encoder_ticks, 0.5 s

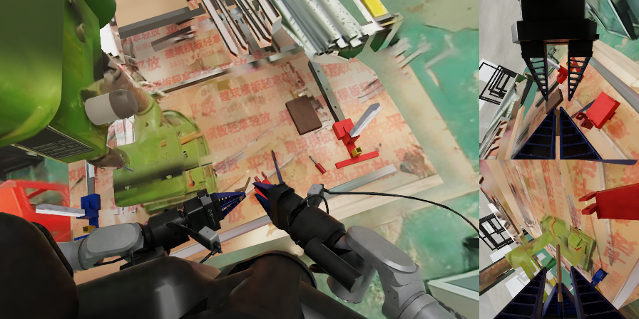R joints 69 -60 -6 -140 7 -10 65, 191 -258 189, 75 35 -55, -63 13 -77, 36. L joints -46 31 -86 -114 -33 17 71, 188 -216 198, 9 -97 -21, -62 11 -78, 7. Camera 74 -247 843, 31 1 -95, -31 -94 -11
2827,1366,1975,460,2131,1930,2784,36,1519,2399,1072,756,1674,2239,2860,7

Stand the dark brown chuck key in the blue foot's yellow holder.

2811,1391,1999,458,2102,1974,2812,37,1488,2516,1054,642,1717,2259,2849,0
